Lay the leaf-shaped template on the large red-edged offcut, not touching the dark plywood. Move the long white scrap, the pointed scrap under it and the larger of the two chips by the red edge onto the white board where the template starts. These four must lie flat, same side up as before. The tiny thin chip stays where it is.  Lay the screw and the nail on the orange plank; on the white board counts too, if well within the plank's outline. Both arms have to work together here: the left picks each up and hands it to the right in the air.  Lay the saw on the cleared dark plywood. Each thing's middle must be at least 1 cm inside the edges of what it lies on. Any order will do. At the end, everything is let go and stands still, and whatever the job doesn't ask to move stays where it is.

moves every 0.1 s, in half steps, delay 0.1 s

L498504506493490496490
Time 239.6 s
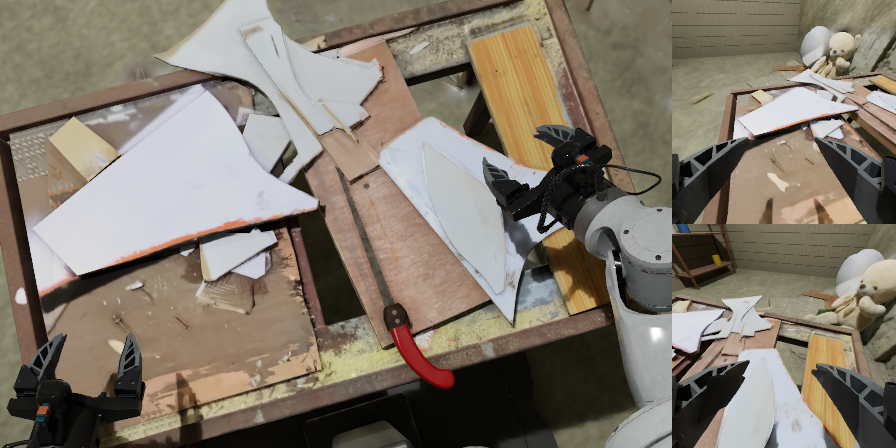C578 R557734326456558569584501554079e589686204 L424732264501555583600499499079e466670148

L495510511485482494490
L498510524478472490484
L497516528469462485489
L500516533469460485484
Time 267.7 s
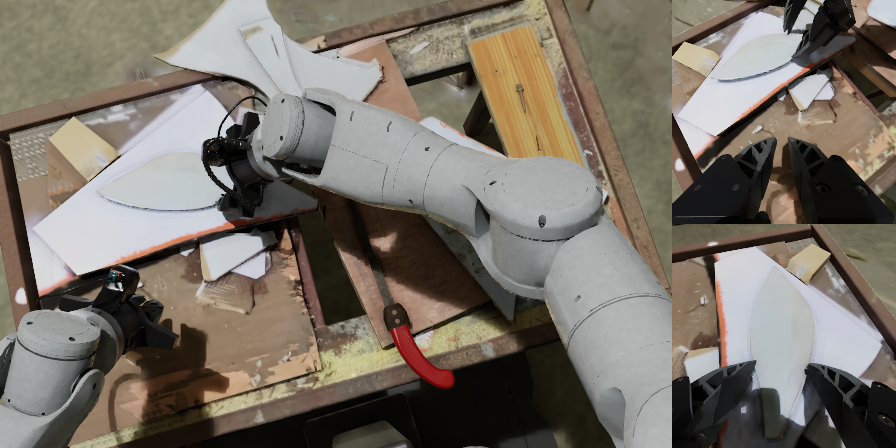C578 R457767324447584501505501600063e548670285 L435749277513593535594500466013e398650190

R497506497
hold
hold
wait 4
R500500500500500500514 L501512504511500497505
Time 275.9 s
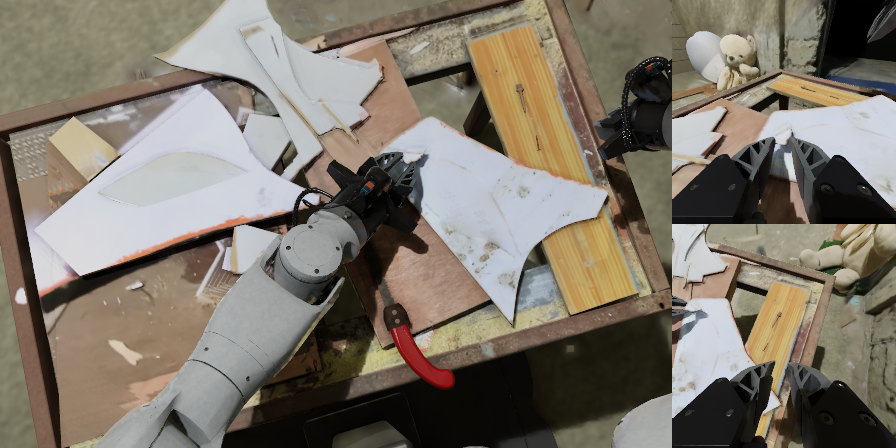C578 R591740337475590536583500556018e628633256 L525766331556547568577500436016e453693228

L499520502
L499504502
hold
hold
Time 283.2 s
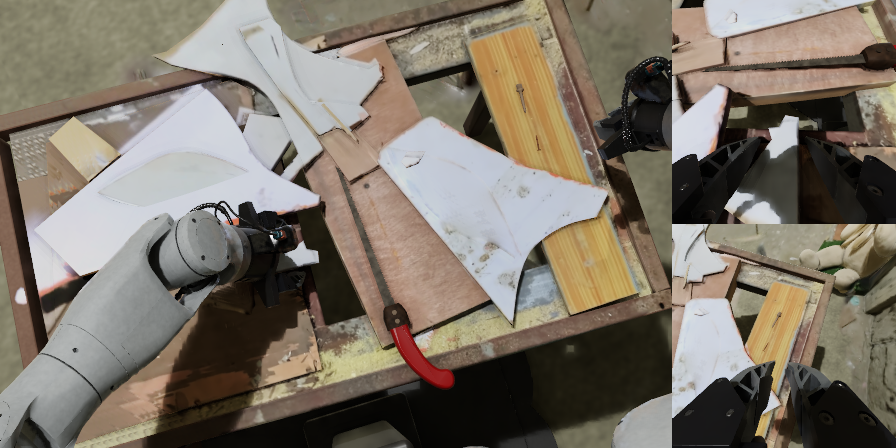C578 R592740337475590536583500556018e628633256 L484773297548587514528500404055e419677227

L502500501500500500460
L502500501500500500460
L502500501500500500460
L502500501500500500467
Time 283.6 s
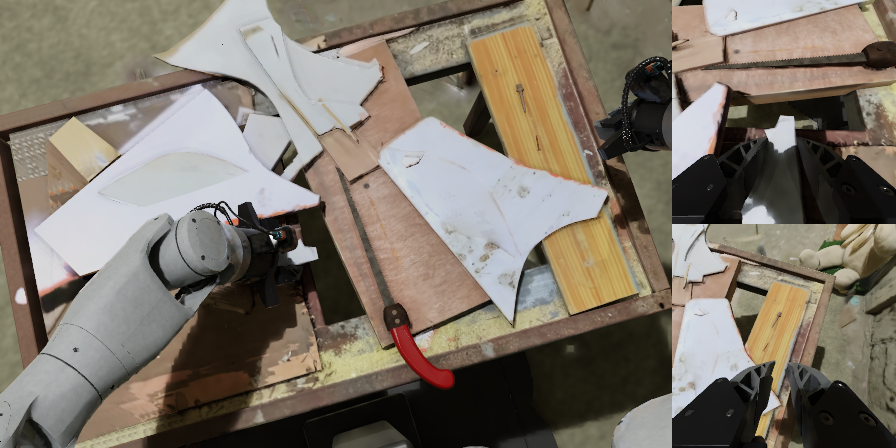C578 R592740337475590536583500556018e628633256 L483773297548587513528500404034e419677227

L502500501500500500467
L500500500500500500467
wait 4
L505486495
L513470489
L535446495
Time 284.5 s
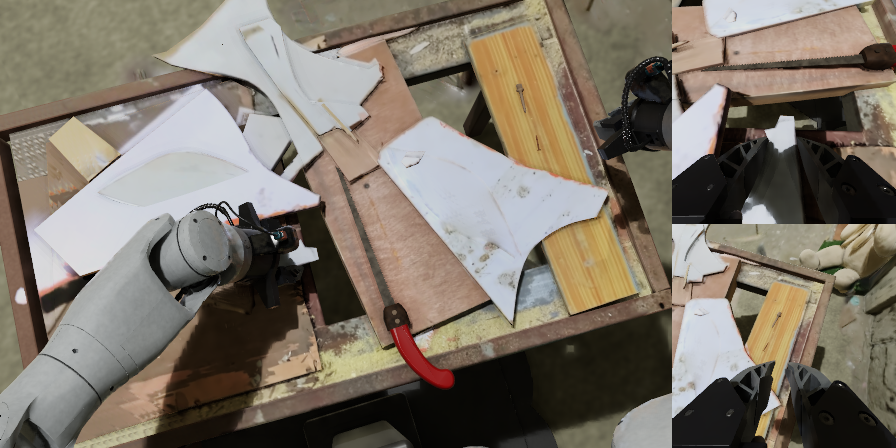C578 R592740337475590536583500556018e628633256 L484771296547587513528499404034e419677227

L553432502
L581424513503500497490
L599424518
L617432521503498495490
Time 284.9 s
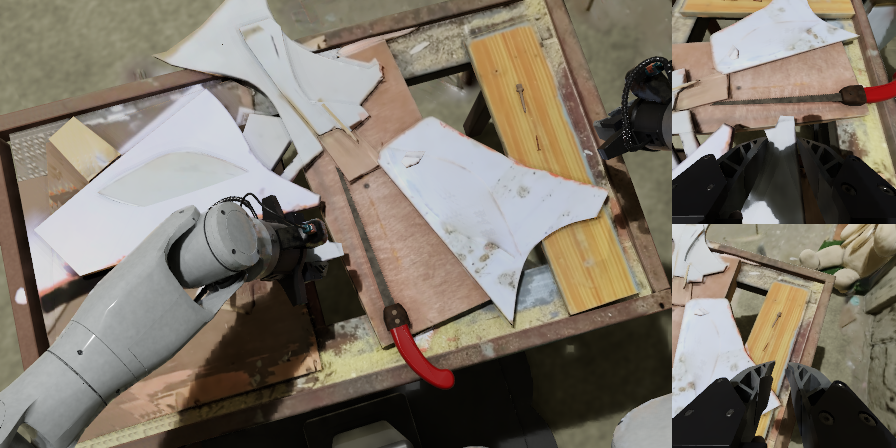C578 R592740337475590536583500556018e628633256 L499757296547587513529499404034e421677229

L619440526503498495490e562530533
L626456523502498494490
L629466522502496494490
L625484519
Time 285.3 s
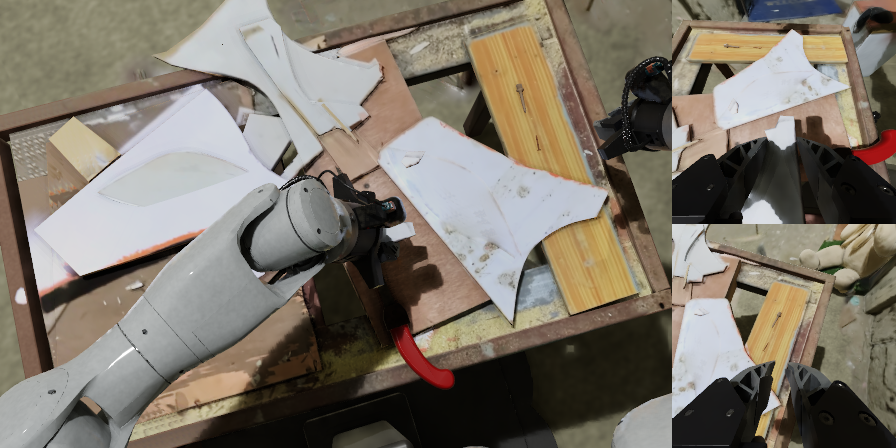C578 R592740337475590536583500556018e628633256 L521748301549586516531500405034e433682236

L627494519501498498490
L625512519
L623524518501496498490
L608550514
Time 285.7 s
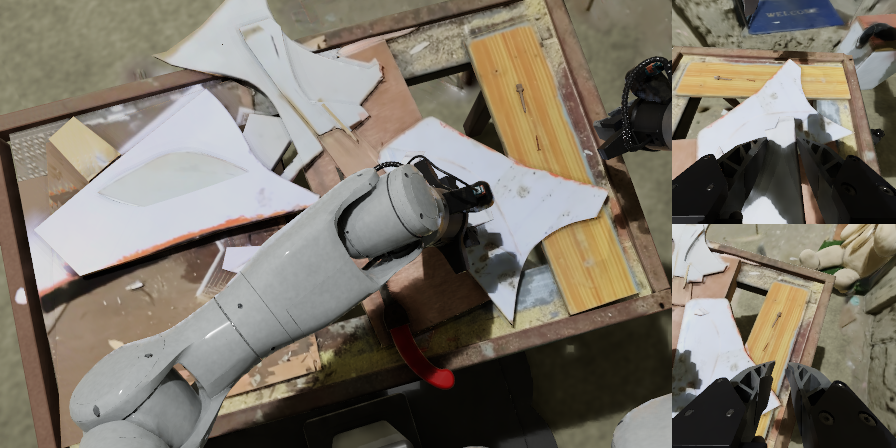C578 R592740337475590536583500556018e628633256 L547748306550585518533501406034e454685243

L597568509499496498490
L559580505
L531582500
L506568500
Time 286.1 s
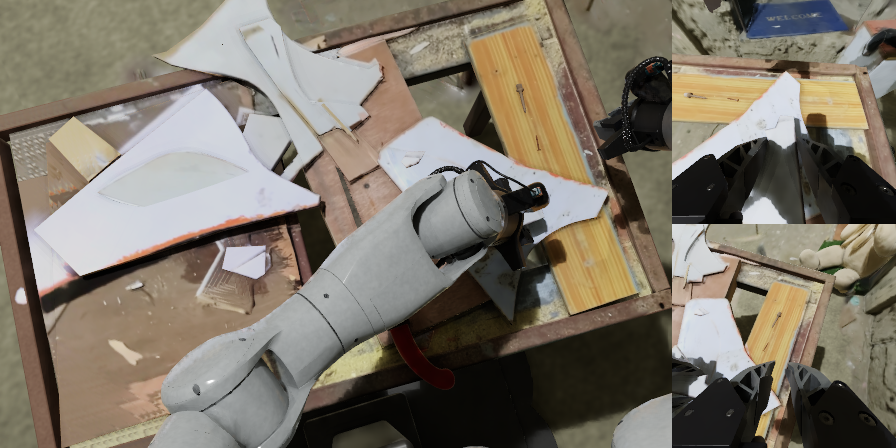C578 R592740337475590536583500556018e628633256 L565763309552583519535500406034e475684245

L499548498
L498524499
L499508498
hold
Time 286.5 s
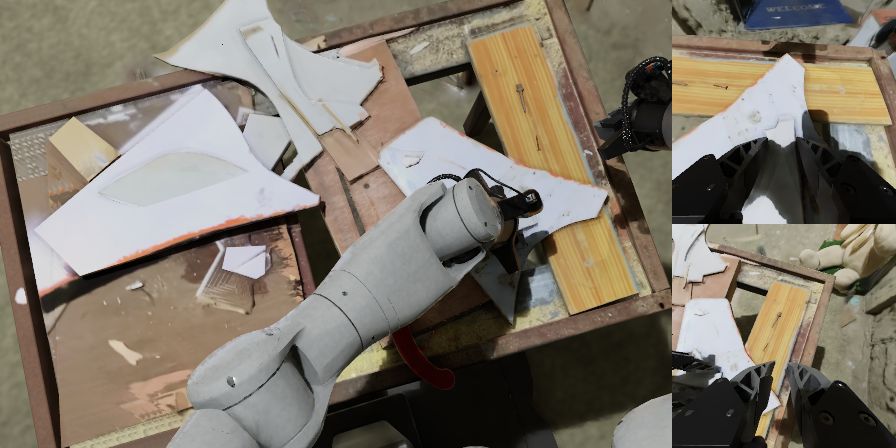C578 R592740337475590536583500556018e628633256 L565769309551584519535500406034e479683245

hold
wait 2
L500500500500500500514
L500500500500500500513
L500500500500500500510
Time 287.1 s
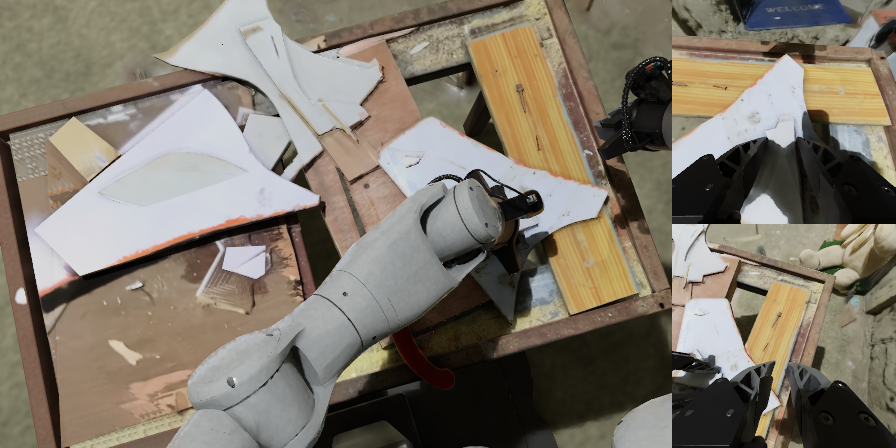C578 R592740337475590536583500556018e628633256 L565769309551584519535500406040e479683245

hold
hold
hold
L492476500
L482450497
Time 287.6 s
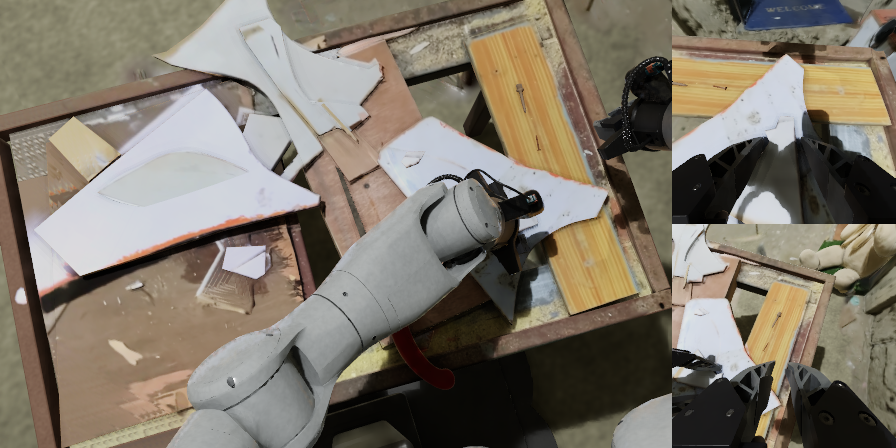C578 R592740337475590536583500556018e628633256 L564767308550585519535500406045e476685244

L448432492501484498500
L416426490498470499500
L393444482496464499500
L389454483498462499500
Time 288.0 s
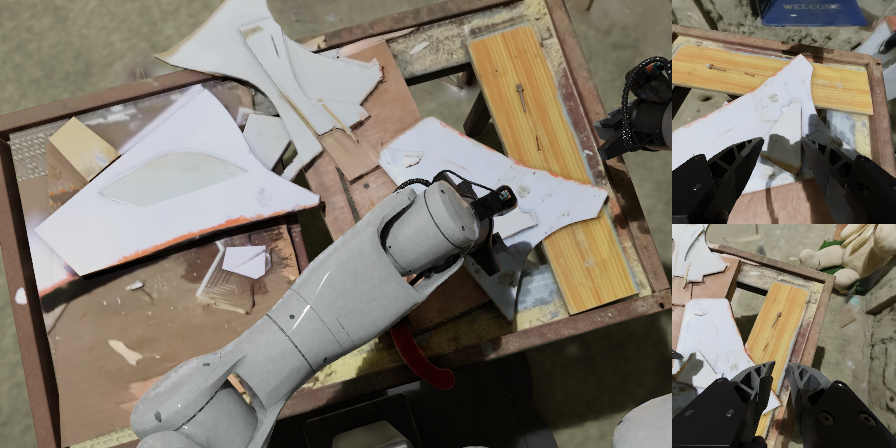C578 R592740337475590536583500556018e628633256 L550756307545586525549500413045e463689238

L378474478496460501509
L379480480496462499509
L352490481497458505510e381478466
L342498479496456507507e405486437
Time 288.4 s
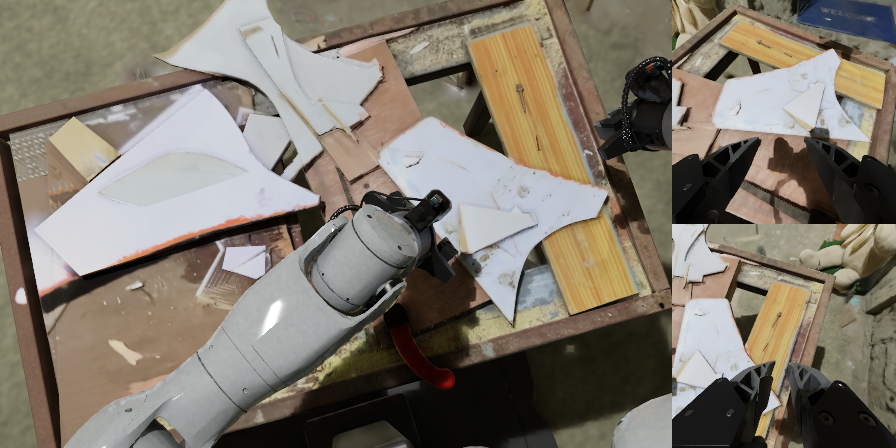C578 R592740337475590536583500556018e628633256 L522752303535587535575497433056e444691225

L365504479497462505509
L377508480498462501506
L373516479498460501509
L371522478495460503507
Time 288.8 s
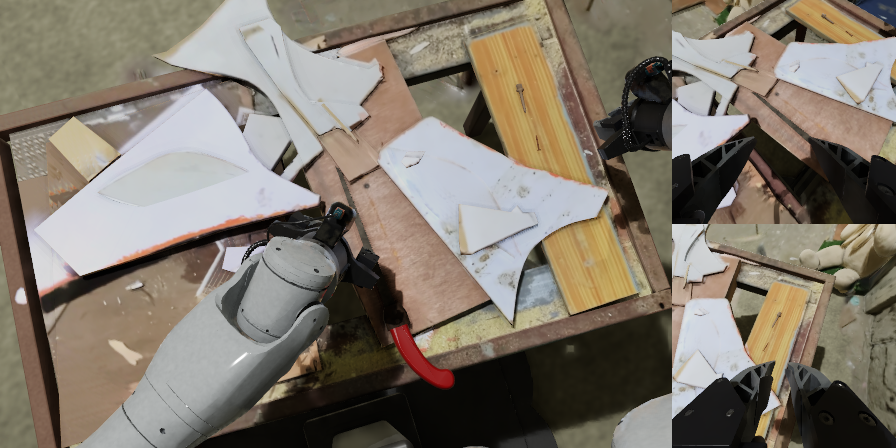C578 R592740337475590536583500556018e628633256 L494753299521589541590499457067e430689212

L377532480495462503509e459478452
L380538483496462501506e458474464
L399546483497468503506
L421550487497472503500
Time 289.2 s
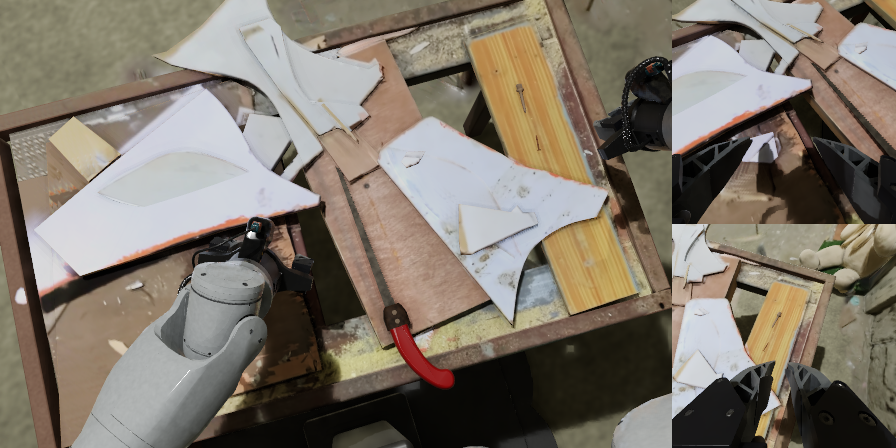C578 R592740337475590536583500556018e628633256 L470761295508590543598499483077e424686202

L455546490496486501500
L474538495
L490520499
L496506501e492494508
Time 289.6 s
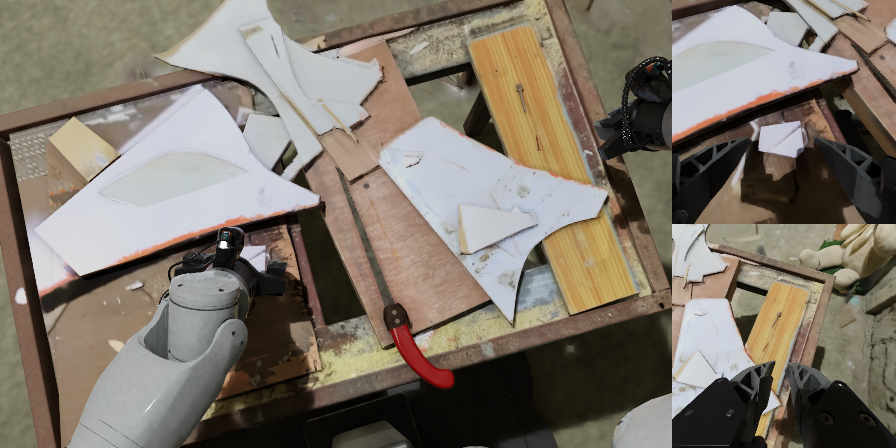C578 R592740337475590536583500556018e628633256 L464768294505591542599499489078e424685200

L499500502e492494508
L495500503
hold
hold
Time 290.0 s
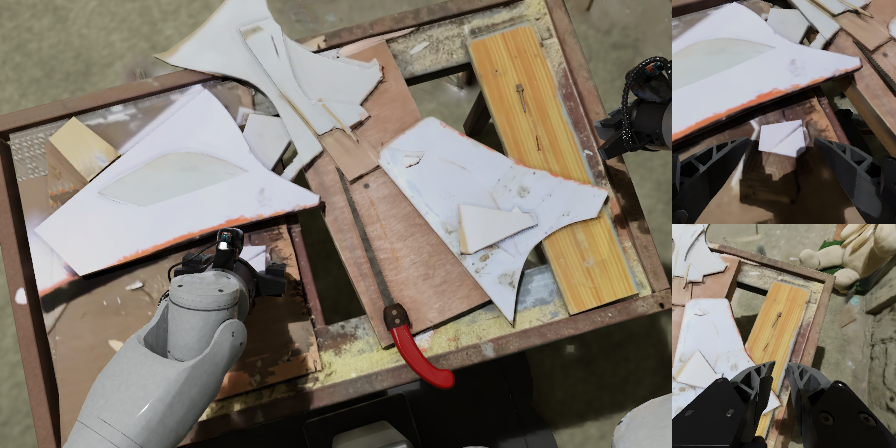C578 R592740337475590536583500556018e628633256 L464768294505591542599500489078e423685201

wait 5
L501512502500498500500
L501524504499496502500
L504524501499496502500
L502520501
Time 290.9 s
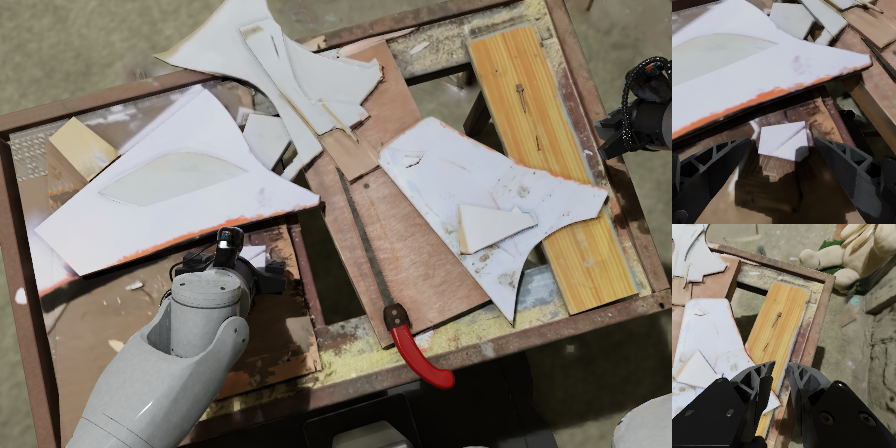C578 R592740337475590536583500556018e628633256 L464771295504591542600500491078e424685202

L500512500
L502504499
L502500501500500500460
L502500501500500500460
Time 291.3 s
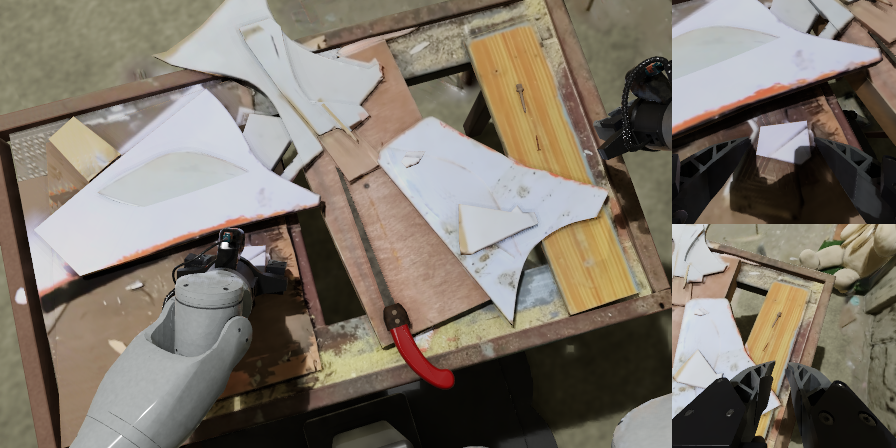C578 R592740337475590536583500556018e628633256 L464773295503591542600500491064e425686203

L502500501500500500460
L502500501500500500460
L500500500500500500460
L500500500500500500460
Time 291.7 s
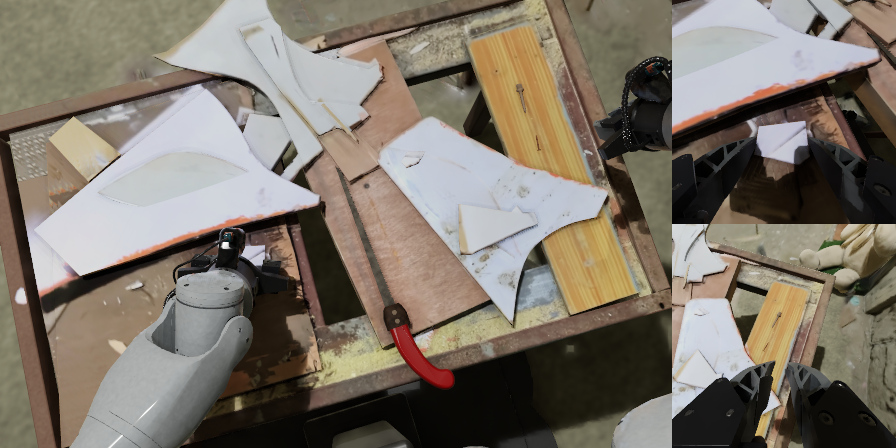C578 R592740337475590536583500556018e628633256 L464773295503591542600500491061e425686203

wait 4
L506474502
L514448504
L550424522502508499490
L580416534502518499490
